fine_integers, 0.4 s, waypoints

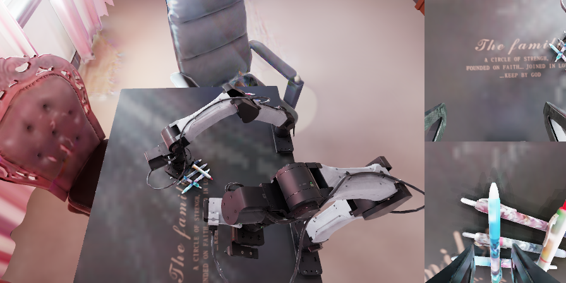R 422 -25 39, -2 -1 -100, -57 -82 2, 38. L 272 268 317, 45 -2 -89, -3 -100 1, 98. Camera 316 455 948, -1 -57 -82, -100 2 0
42157,-2458,3871,29833,-9421,-320,3824,27221,26833,31711,30448,-368,7216,9820

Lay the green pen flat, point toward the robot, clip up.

42396,-2828,2461,29875,-9370,-182,3801,27221,26832,31714,30447,-369,7217,9820
